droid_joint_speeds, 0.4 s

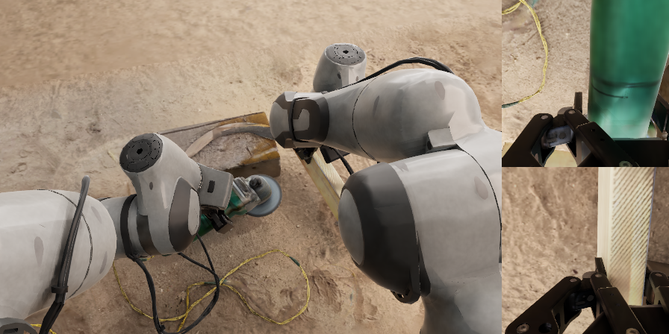R joints 4 20 -9 -122 8 144 -25, 583 -302 104, 5 3 -100, -25 97 1, 31. L joints -3 11 -27 -138 -19 161 59, 474 -53 127, 12 -30 -95, 94 35 1, 65. Camera 59 -30 963, 52 -12 -85, -22 -98 0

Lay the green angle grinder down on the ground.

[0.00, 0.00, 0.00, 0.00, 0.00, 0.00, 0.00, 1.00, -0.02, -0.10, 0.08, 0.24, 0.29, -0.41, -0.24, 0.71]
